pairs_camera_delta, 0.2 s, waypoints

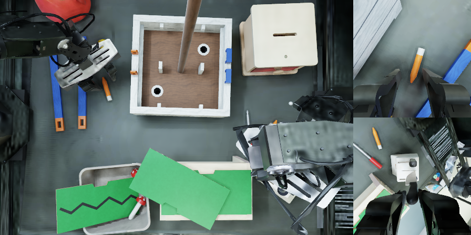R 197 106 469, 42 32 85, 67 53 -52, 18. L -189 -92 678, 11 21 97, -83 56 -3, 35. Camera 701, 3 -3 -100

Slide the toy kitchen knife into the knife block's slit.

R: position x=+0 y=+0 z=+2 rotation rx=+0.2 ry=+0.1 rz=-0.1 grip=-18 | L: position x=-6 y=-1 z=+5 rotation rx=+1.0 ry=-0.9 rz=+1.5 grip=+1
